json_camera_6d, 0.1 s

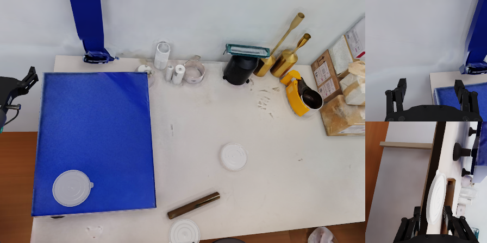R 32 355 801, -62 -56 55, -6 -66 -74, 35. L -395 -123 681, -4 -76 65, 98 9 17, 72. Camera 865, 19 -39 -90
{"right": {"position": [0.032, 0.355, 0.801], "rotation": [-0.784, 0.496, -0.374, -0.065, -0.664, -0.745], "gripper": 0.035}, "left": {"position": [-0.395, -0.123, 0.681], "rotation": [0.193, -0.643, -0.741, 0.980, 0.092, 0.175], "gripper": 0.072}}

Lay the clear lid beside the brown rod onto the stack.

{"right": {"position": [0.024, 0.344, 0.803], "rotation": [-0.784, 0.494, -0.375, -0.061, -0.663, -0.746], "gripper": 0.032}, "left": {"position": [-0.395, -0.123, 0.681], "rotation": [0.193, -0.643, -0.741, 0.980, 0.092, 0.175], "gripper": 0.072}}
